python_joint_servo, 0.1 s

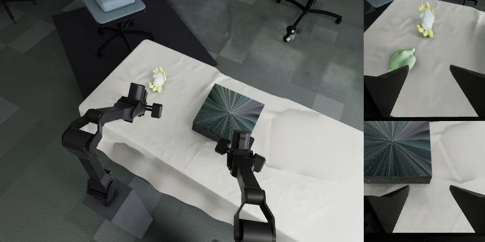R joints 22 102 55 -6 13 17, 410 -129 95, 62 0 -78, 0 -100 -1, 86. L joints 11 98 48 -1 -4 -6, 402 338 92, 60 19 -78, 30 -95 1, 86. Camera -52 -110 996, 45 25 -86, 49 -87 0
right.servo_j([0.385, 1.782, 0.959, -0.111, 0.227, 0.304])
right.gripper.move(0.086)
left.servo_j([0.184, 1.712, 0.842, -0.018, -0.074, -0.097])
left.gripper.move(0.086)

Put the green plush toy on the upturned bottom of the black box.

left.servo_j([0.349, 1.693, 0.803, 0.018, -0.025, -0.024])
left.gripper.move(0.085)
